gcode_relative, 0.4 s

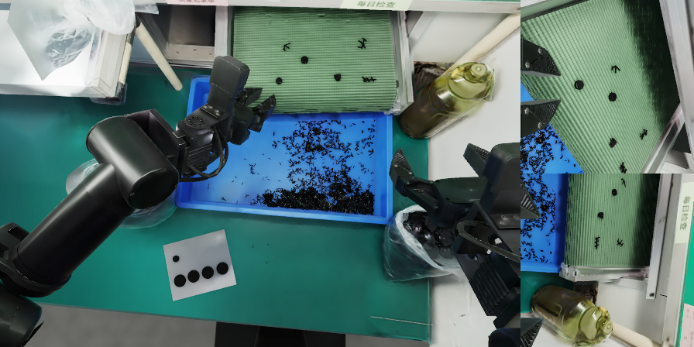R 318 -233 299, 78 1 -62, 9 -99 10, 103. L 440 71 215, 66 -38 -65, -49 -87 0, 27. Camera 159 20 791, 19 8 -98, 7 -100 -7

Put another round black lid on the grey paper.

T2 G91 G1 X7.2 Y-0.4 Z-0.7 A0.1 B0.0 C-0.2 S29.1
